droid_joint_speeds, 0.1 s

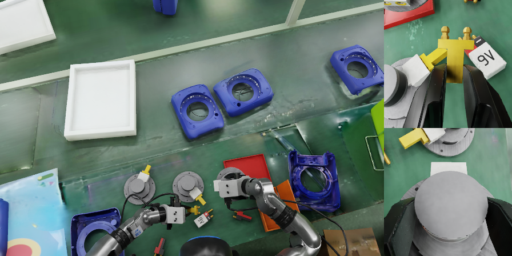R joints -47 -58 32 -18 7 33 60, 297 -99 137, 26 48 -84, 95 4 32, 52. L joints -42 71 -60 -15 -27 -3 -27, 232 39 87, 16 -81 -56, -95 2 -30, 13. Camera 47 34 1167, 42 -2 -91, -6 -100 0

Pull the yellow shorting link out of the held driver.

[0.00, 0.00, 0.00, 0.00, 0.00, 0.00, 0.00, 0.87, -0.44, -0.18, -0.12, 0.18, 0.05, 0.07, -0.79, 1.00]
